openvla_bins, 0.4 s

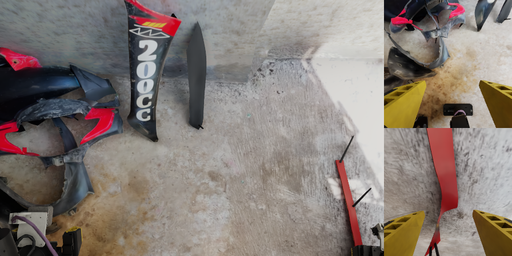R 569 405 902, -5 25 97, 100 8 3, 83. L -328 242 662, -3 -23 97, 100 2 4, 94. Camera 1026, 5 -24 -97

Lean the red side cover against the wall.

128 128 127 128 129 128 224 128 128 128 128 128 128 255
